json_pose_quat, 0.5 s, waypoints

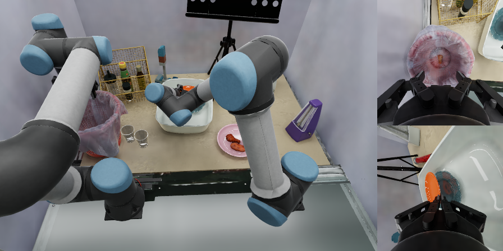R 469 72 112, 63 -36 -69, -60 34 -73, 3. L 295 453 288, 0 0 -100, 6 -100 0, 85. Camera -386 72 867, 67 -3 -75, -5 -100 -1
{"right": {"position": [0.469, 0.072, 0.112], "rotation": [0.200, -0.462, 0.793, -0.342], "gripper": 0.003}, "left": {"position": [0.295, 0.453, 0.288], "rotation": [0.001, -1.000, -0.029, -0.001], "gripper": 0.085}}

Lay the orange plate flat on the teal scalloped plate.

{"right": {"position": [0.473, 0.082, 0.093], "rotation": [0.201, -0.462, 0.793, -0.341], "gripper": 0.000}}
